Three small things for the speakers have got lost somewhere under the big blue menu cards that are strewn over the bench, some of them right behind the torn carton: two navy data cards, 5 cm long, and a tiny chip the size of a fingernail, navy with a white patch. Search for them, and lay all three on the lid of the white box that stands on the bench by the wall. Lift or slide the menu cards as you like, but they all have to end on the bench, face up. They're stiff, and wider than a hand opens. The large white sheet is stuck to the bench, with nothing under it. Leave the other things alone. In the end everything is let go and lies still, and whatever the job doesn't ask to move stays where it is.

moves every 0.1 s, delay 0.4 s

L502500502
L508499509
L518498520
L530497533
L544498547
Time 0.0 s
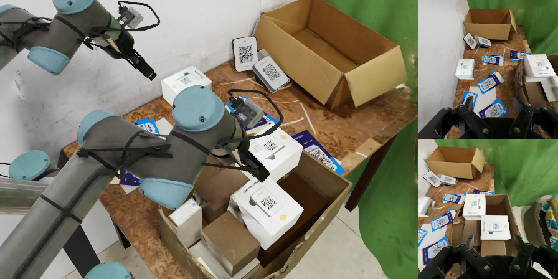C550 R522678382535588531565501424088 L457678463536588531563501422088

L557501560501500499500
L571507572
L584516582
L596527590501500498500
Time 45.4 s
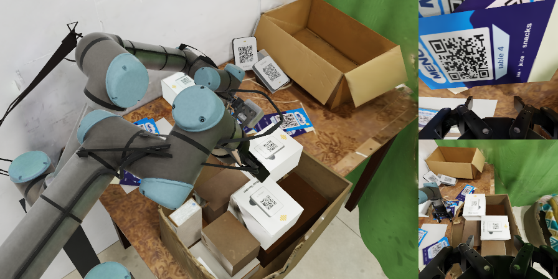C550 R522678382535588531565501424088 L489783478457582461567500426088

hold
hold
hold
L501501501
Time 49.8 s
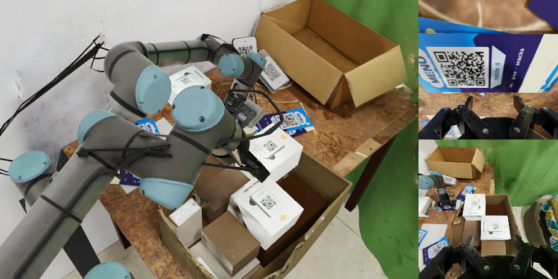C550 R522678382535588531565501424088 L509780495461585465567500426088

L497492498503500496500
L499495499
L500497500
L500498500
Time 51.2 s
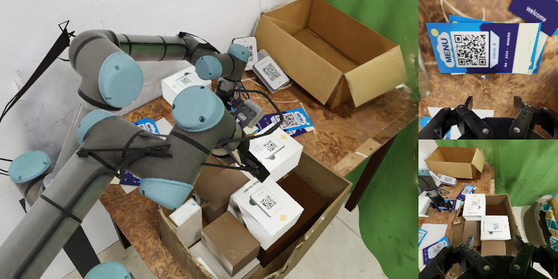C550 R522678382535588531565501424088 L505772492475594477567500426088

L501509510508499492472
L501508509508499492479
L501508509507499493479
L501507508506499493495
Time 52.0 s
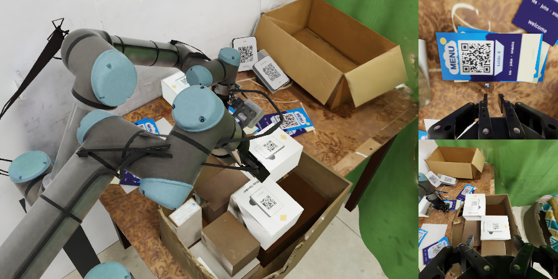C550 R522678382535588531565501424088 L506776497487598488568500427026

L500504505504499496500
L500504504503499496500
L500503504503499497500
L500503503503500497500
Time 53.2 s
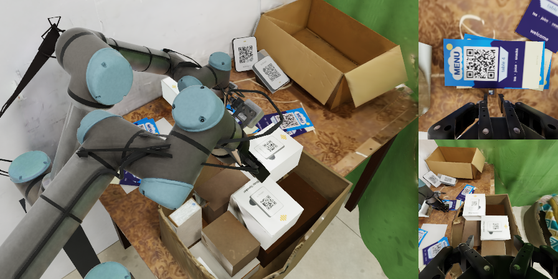C550 R522678382535588531565501424088 L506779500497600497569500428026

L500502503502500498500
L500502502
hold
hold
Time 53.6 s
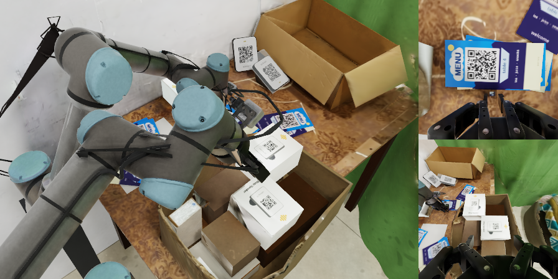C550 R522678382535588531565501424088 L507780501498600498570500428026

hold
hold
hold
hold
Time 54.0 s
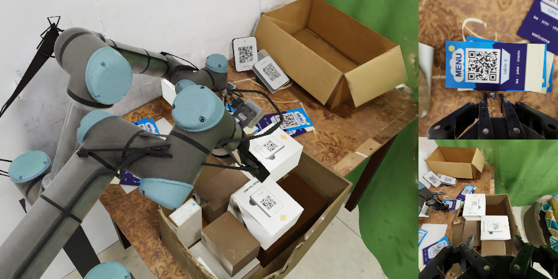C550 R522678382535588531565501424088 L507780501500600499570500428026

hold
hold
L500502500
L501507500
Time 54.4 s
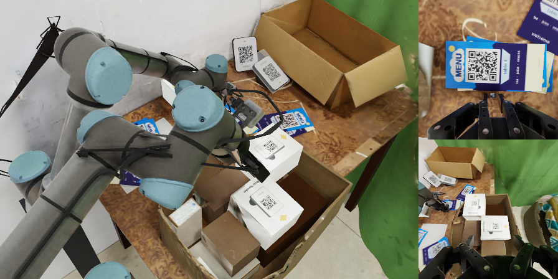C550 R522678382535588531565501424088 L507781501500600500570500428026

L501510500
L501510499
L501509499
L500506499
L500504499
L500503499
L500503499
L500502499
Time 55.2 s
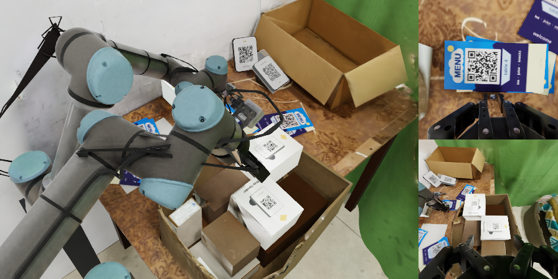C550 R522678382535588531565501424088 L507782501500600500570500428026

hold
hold
hold
hold
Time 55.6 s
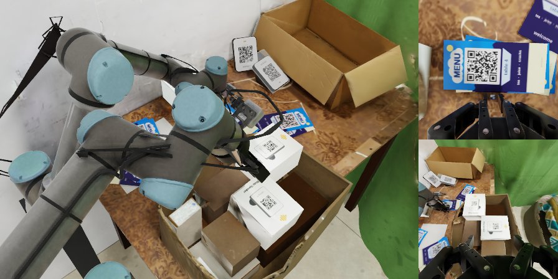C550 R522678382535588531565501424088 L507783501500600500570500428026

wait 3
L500500500500500500474
L500500500500500500474
L500500500500500500474
L500500500500500500475
L500500500500500500488
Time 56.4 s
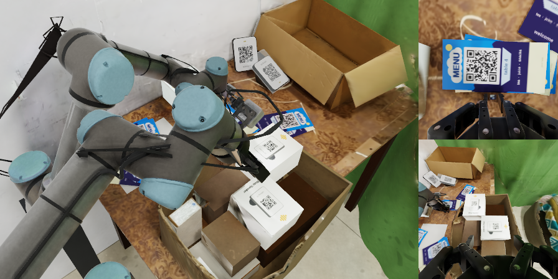C550 R522678382535588531565501424088 L507783501500600500570500428026

L500500500500500500488
L500500500500500500488
hold
hold
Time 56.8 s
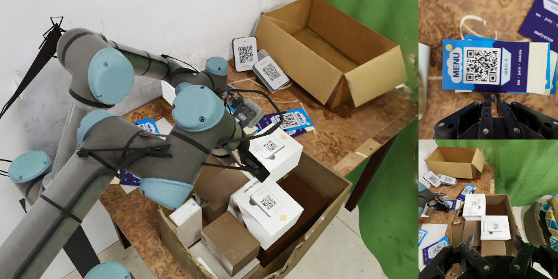C550 R522678382535588531565501424088 L507783501500600500570500428013

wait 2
L500494500
L500488500
L490476513503505503490
L481465526506510507490
L471458537508514510490
L465454545510517512490
L461451549511519513490
L460450551511520514490
L459449552511520514490
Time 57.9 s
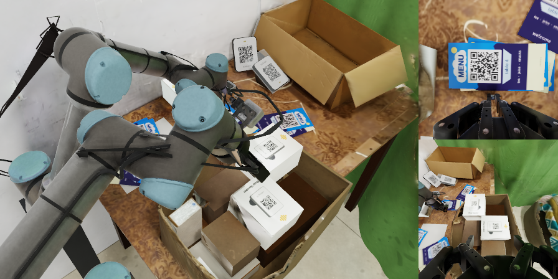C550 R522678382535588531565501424088 L504777504496600503566504425013

L459449553511520514490
L458449553511520514490
L458449553512521515490
L468461540509516511490
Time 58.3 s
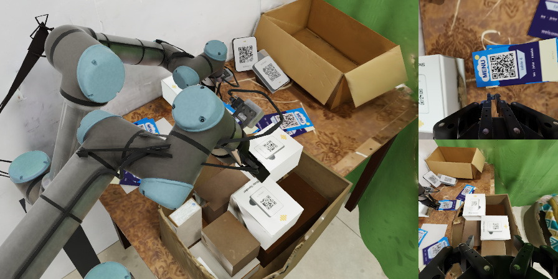C550 R522678382535588531565501424088 L495766516487598513552518416013

L478472527506511508490
L488483516504506504490
L494491509502503502490
L497495505
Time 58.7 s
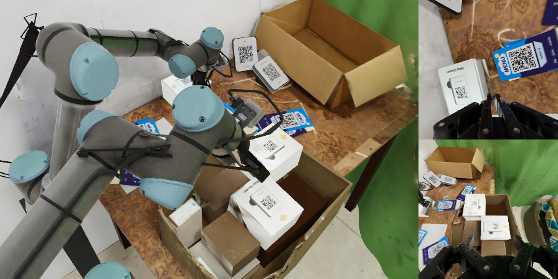C550 R522678382535588531565501424088 L485755528478594525534531411013

L499497503
L499498502
hold
hold
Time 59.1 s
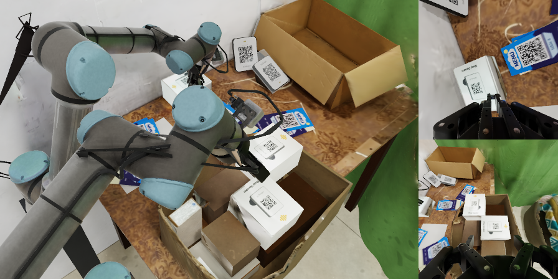C550 R522678382535588531565501424088 L482751532476593529528535411013

hold
hold
hold
L499507503
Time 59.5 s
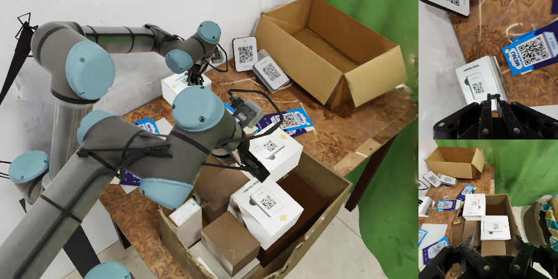C550 R522678382535588531565501424088 L482750533476593529528535411013

L496519512
L493525517
L494524515
L495518511
L497511506
L498507503
L499505501
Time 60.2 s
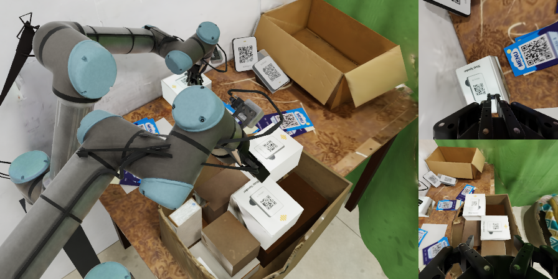C550 R522678382535588531565501424088 L481754535477593529529535411013

L499503500
hold
hold
hold
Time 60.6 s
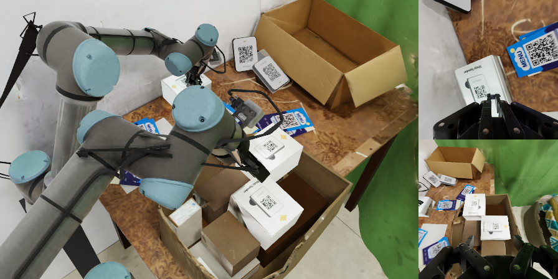C550 R522678382535588531565501424088 L480756537477593529528535411013

hold
hold
L500499500500500500515
L500499500500500500515
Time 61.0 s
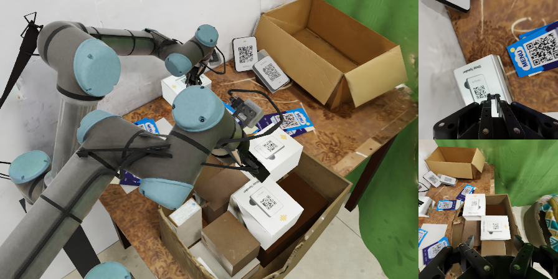C550 R522678382535588531565501424088 L480757537476593529528535411013

L501499500500500500515
L501499500500500500515
L501499500500500500505
hold
hold
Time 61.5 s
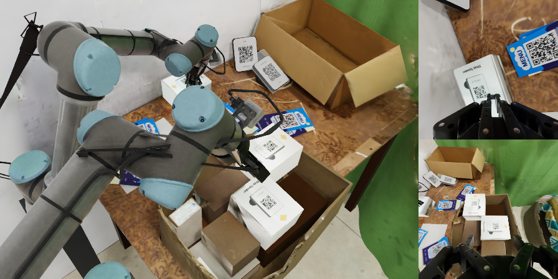C550 R522678382535588531565501424088 L480757537476593529528535411023

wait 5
L500494500
L499487500
L511476495499503498540
L522466489497506496540
L534460484496509495540
L541456480495512494540
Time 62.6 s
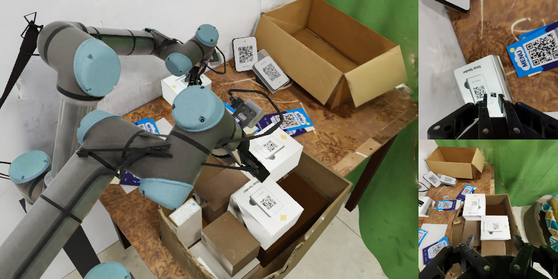C550 R522678382535588531565501424088 L480756537476593529528535411027

L533465483496510495540
L523475488497507496527
L513485493498504498520
L507492496499502499519
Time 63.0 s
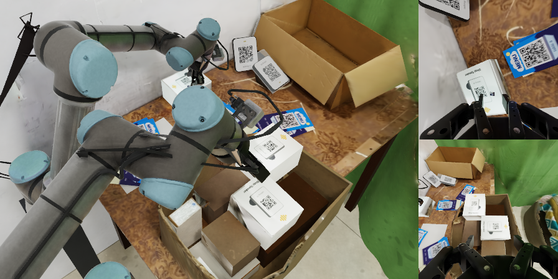C550 R522678382535588531565501424088 L486748534480594528525532408060

L503496498
L502497499
hold
hold
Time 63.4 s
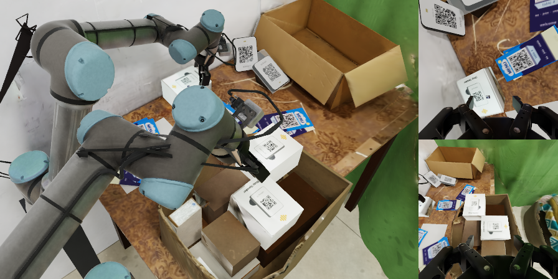C550 R522678382535588531565501424088 L491743532485595526520529406087

hold
hold
hold
hold
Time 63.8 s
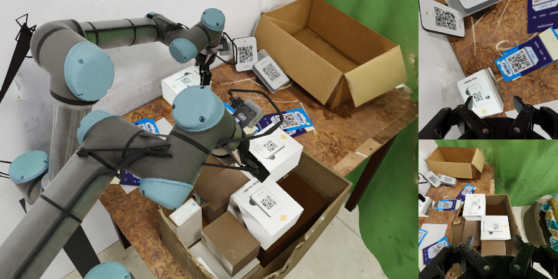C550 R522678382535588531565501424088 L492742531485595526520529406088

L504503500499501499500
L519510497495506498500
L542519492490513496500
L569531486485522493500
L596542476479531490500
L618551466475539486500
L597542470480532488500
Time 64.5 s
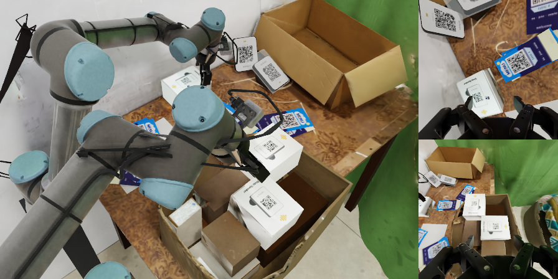C550 R522678382535588531565501424088 L494743531487596525518527405088

L608547461478536485500
L617550450477540481500
L594540458481532485500
L604544447480537481500
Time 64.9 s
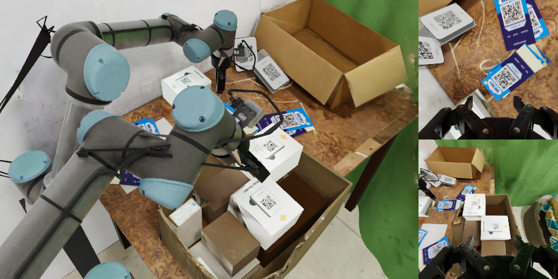C550 R522678382535588531565501424088 L520753524501600507491507401088

L608545438479539477500
L586536449483531481500
L591537440482533478500
L589536436482533476500
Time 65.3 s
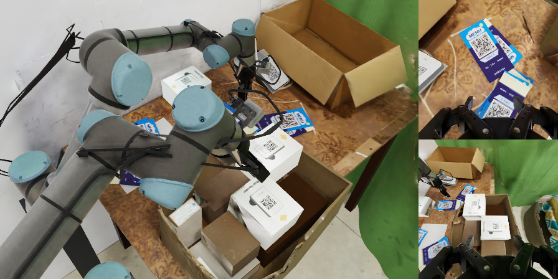C550 R522678382535588531565501424088 L545763514515598488462494408088

L588536431482533473500
L581533432483531473500
L568528439486526476500
L549521453490520481500
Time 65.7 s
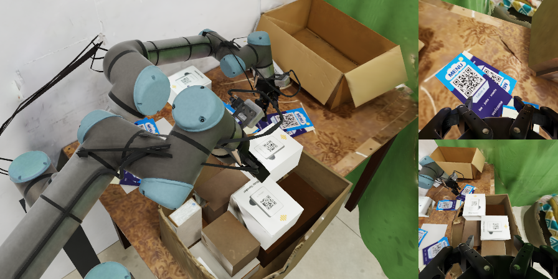C550 R522678382535588531565501424088 L565771502525592470439491421088

L531515469493513488500
L517510482496507493500
L509506490498504497500
L504505495
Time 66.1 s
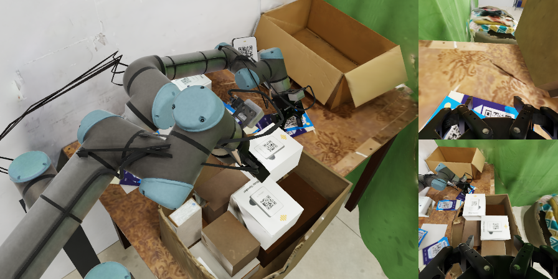C550 R522678382535588531565501424088 L584778486534581451420497440088

L502504497
L501503499
L500503499
L500502500
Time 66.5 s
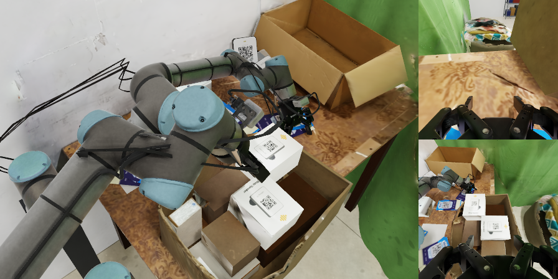C550 R522678382535588531565501424088 L588779482535577447416500445088

hold
hold
hold
hold
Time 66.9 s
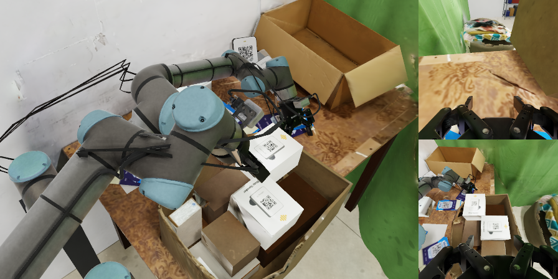C550 R522678382535588531565501424088 L588780481535577446416500446088

hold
L499504500
L499508500
L499511500
L500513500
L500513500
L500511500
L498508505
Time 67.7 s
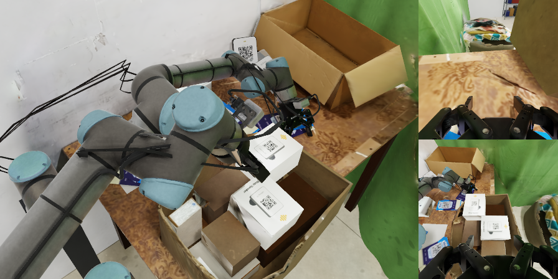C550 R522678382535588531565501424088 L588781481535577446416500446088

L495506510
L494504514501499500500
L492503518
L492503520501497501500
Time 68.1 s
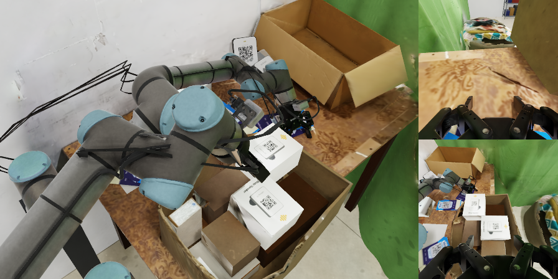C550 R522678382535588531565501424088 L588784481535577446416500446088

L500500500500500500500
L500500500
L501499497
L501498496
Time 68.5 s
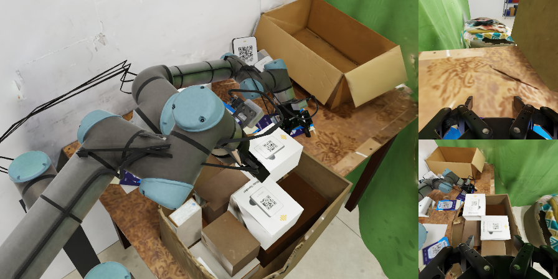C550 R522678382535588531565501424088 L588784483535577446416500445088

L501498497
L501498498
L501498499
hold
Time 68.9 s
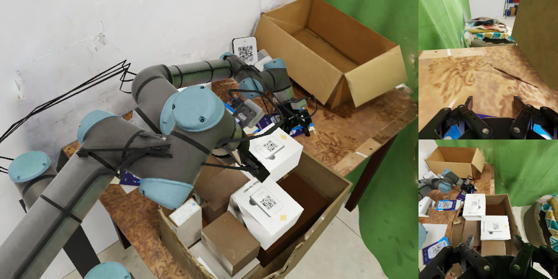C550 R522678382535588531565501424088 L587784484535577447416500445088

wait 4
L499501500
L498502501
L498503502
L498502502
L499501502
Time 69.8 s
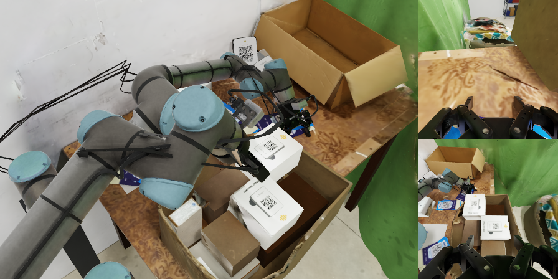C550 R522678382535588531565501424088 L588784483535577446416500445088

L499501502
L499501502
L499501502
L499501502
L499501502
L499501502
L499501502
L497500506501499501500
L495500511
L495500516501497501500
L494500519501497501500
L496500521501494501500
L497500522501492501500
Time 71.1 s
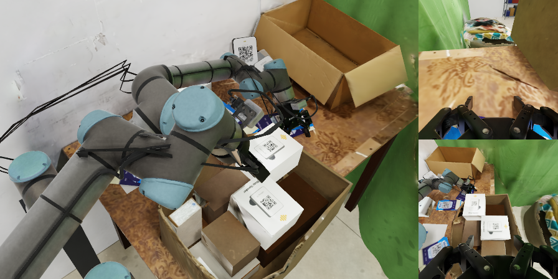C550 R522678382535588531565501424088 L587784484535577446416500445088

L499500522501490501500
L500500523501488501500
L500500523502486501500
L499500523502485501500
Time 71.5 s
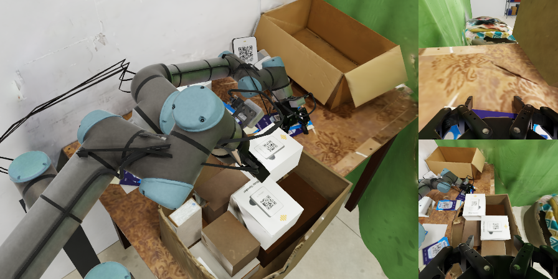C550 R522678382535588531565501424088 L586784488536577448418500443088

L498500524501484501500
L498500524501483501500
L497500524501482501500
L496500524501481501500
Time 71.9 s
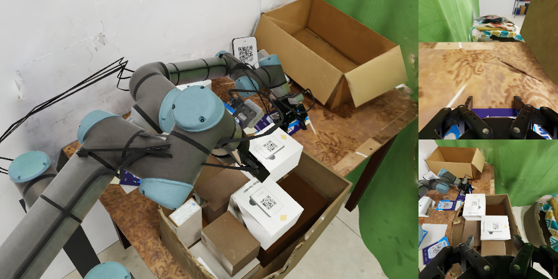C550 R522678382535588531565501424088 L586784493541578453424500435088

L495500524501481501500
L494500524501480502500
L493500523501480502500
L492500523501479502500
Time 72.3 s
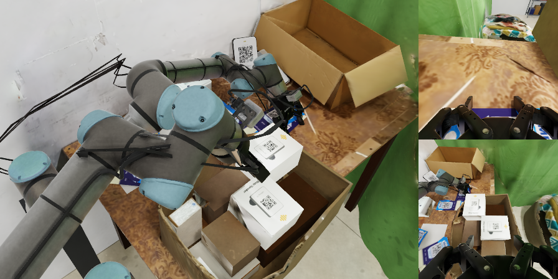C550 R522678382535588531565501424088 L586784499546579460434500425088

L491500522501479501500
L490500522501479501500
L489500521501479501500
L488500521500479501500
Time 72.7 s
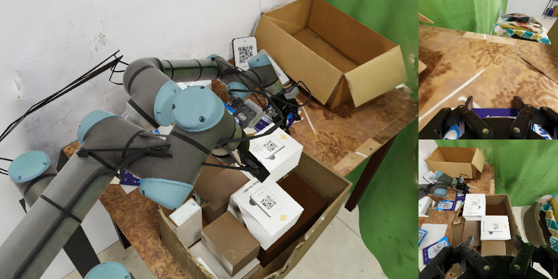C550 R522678382535588531565501424088 L585784504551580468448500415088

L487500521500478501500
L487500521500478501500
L486500521500478502500
L486500521500478502500
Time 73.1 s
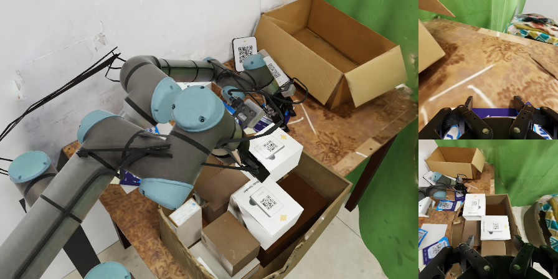C550 R522678382535588531565501424088 L583784509555580478463500407088

L486500520500479502500
L485500520500479502500
L484500518500479501500
L483500518500478501500
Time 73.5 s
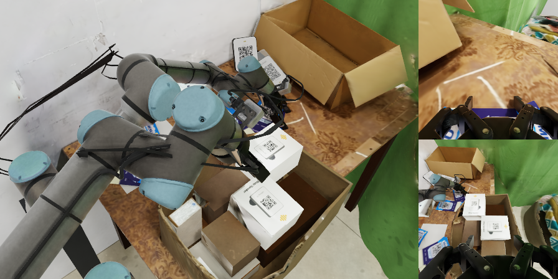C550 R522678382535588531565501424088 L580784514557581488480500402088

L482500516500478501500
L481500515500479501500
L485500511500484501500
L485500509500485501500
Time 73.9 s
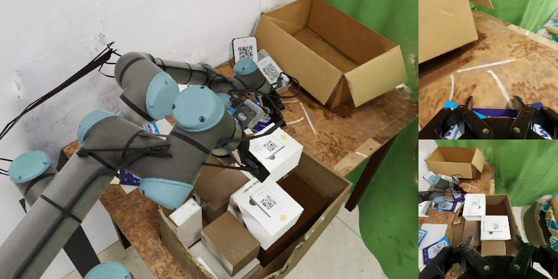C550 R522678382535588531565501424088 L577785518557582498498500400088

L486500508500486501500
L487500507500487501500
L487500507500487501500
L488500506500487501500
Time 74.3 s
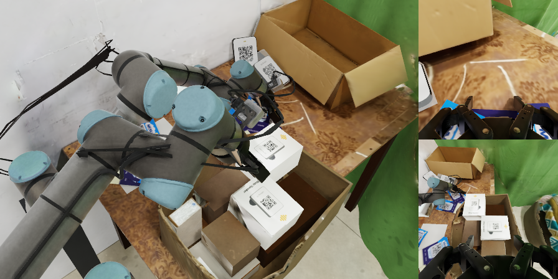C550 R522678382535588531565501424088 L573785522556582507514500401088

L488500506500488501500
L490500505500489501500
L490500504500490501500
L491500503500491501500
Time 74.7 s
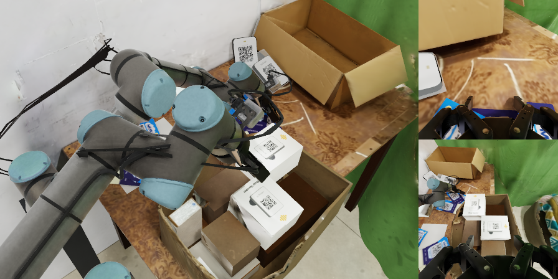C550 R522678382535588531565501424088 L570785523555583513524500403088

L491500502500492501500
L492500502500493501500
L492500502500494500500
L493500502500494500500
